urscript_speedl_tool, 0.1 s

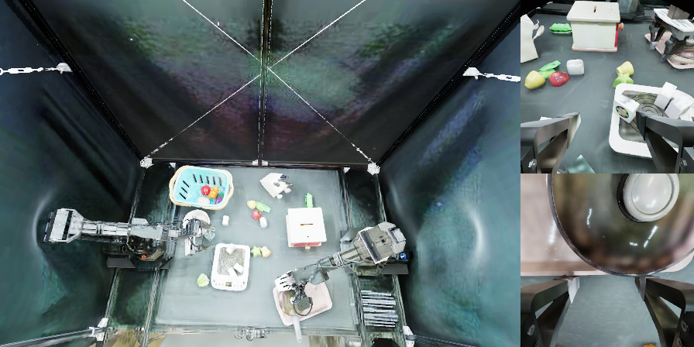R 153 1203 82, -2 100 1, -95 -1 -30, 59. L -173 1087 233, 87 50 4, 7 -4 -100, 59. Camera 1220, 2 90 44, 100 -2 0

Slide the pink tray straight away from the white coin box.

speedl(in_tool([-0.006, 0.002, -0.014, 0.00, 0.00, 0.00]), a=5) # right
rq_move(0) # right
speedl(in_tool([0.000, 0.000, 0.000, 0.00, 0.00, 0.00]), a=5) # left
rq_move(0) # left
